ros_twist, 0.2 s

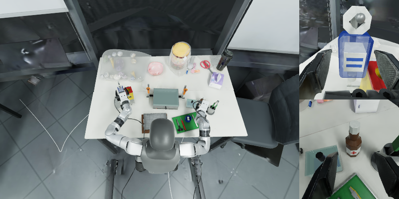R 366 -313 111, 82 -32 -47, -36 -93 0, 51. L 419 286 191, 92 40 0, 40 -92 1, 60. Camera -173 44 1160, 47 3 -88, 5 -100 -1

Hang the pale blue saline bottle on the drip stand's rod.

right_twist: {linear: {x: 0.000, y: 0.000, z: 0.000}, angular: {x: 0.00, y: 0.00, z: 0.00}}
right_gripper: {position: 0.051}
left_twist: {linear: {x: 0.000, y: 0.000, z: 0.004}, angular: {x: 0.01, y: -0.02, z: 0.00}}
left_gripper: {position: 0.065}
